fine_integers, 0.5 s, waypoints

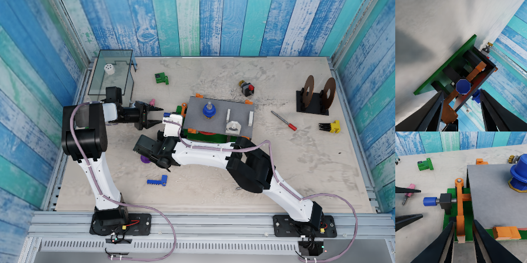R 325 124 94, 89 -16 -42, -18 -98 -1, 21. L 400 204 59, 29 -85 -43, 70 -12 71, 43. Camera -177 29 949, 49 2 -87, 2 -100 -2
32479,12368,9408,25594,-2383,16384,2137,40046,20431,5937,17745,9716,-2191,4333

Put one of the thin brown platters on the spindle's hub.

37059,-620,20744,26734,-3556,14576,2074,39668,22258,7073,17741,9687,-2092,4430
